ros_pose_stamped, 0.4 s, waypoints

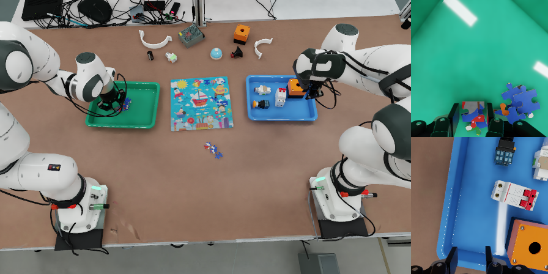R 371 -449 152, 0 0 -100, 99 14 0, 36. L 424 435 16, 0 0 -100, 58 -82 0, 36. Camera -233 9 1076, 41 0 -91, -4 -100 -1
right_pose: {position: {x: 0.3705, y: -0.4487, z: 0.1517}, orientation: {x: -0.656, y: -0.755, z: -0.001, w: 0.002}}
right_gripper: {position: 0.0360}
left_pose: {position: {x: 0.4238, y: 0.4346, z: 0.0164}, orientation: {x: 0.953, y: 0.302, z: -0.002, w: 0.000}}
left_gripper: {position: 0.0361}

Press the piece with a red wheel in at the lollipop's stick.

right_gripper: {position: 0.0363}
left_pose: {position: {x: 0.4247, y: 0.4344, z: 0.0177}, orientation: {x: 0.953, y: 0.302, z: -0.002, w: 0.000}}
left_gripper: {position: 0.0165}
